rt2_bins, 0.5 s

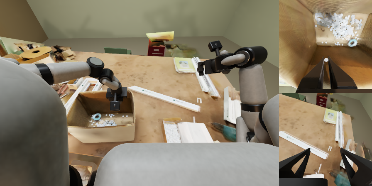R 553 -309 345, 75 -13 -65, 2 -98 21, 89. L 438 170 195, 3 -1 -100, -6 100 -1, 11. Base. Camera 62 58 659, 70 0 -72, 0 -100 0

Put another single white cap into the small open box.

0 128 128 128 128 128 128 2 113 83 183 129 127 128 239 128 128 128
